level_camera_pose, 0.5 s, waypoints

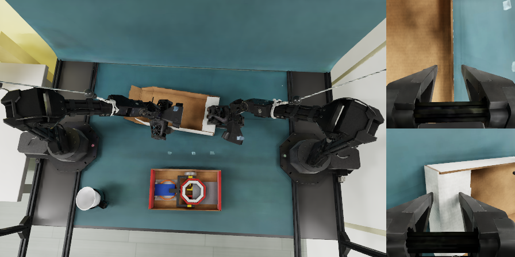R 87 975 262, -51 86 -9, -86 -49 16, 32. L -78 979 256, 46 88 -6, -16 1 -99, 32. Camera 1026, 0 97 24, 100 0 0
R522744316449586491414451516032 L480745314546588494484501401032

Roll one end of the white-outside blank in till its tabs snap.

R522744315450586491414451516030 L474751314535593493482499402032
